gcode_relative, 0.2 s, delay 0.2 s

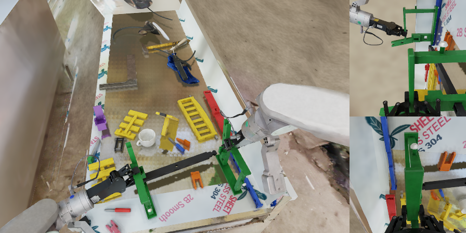R 475 -158 153, 34 5 -94, -12 99 1, 22. L 449 135 123, 39 -92 5, 1 -5 -100, 8. Camera 121 71 694, 68 -10 -73, -15 -99 0

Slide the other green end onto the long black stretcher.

T1 G91 G1 X0.5 Y-0.4 Z2.9 A0.0 B0.0 C0.0 S0.0
T2 G91 G1 X0.0 Y0.0 Z0.0 A0.0 B0.0 C0.0 S0.0
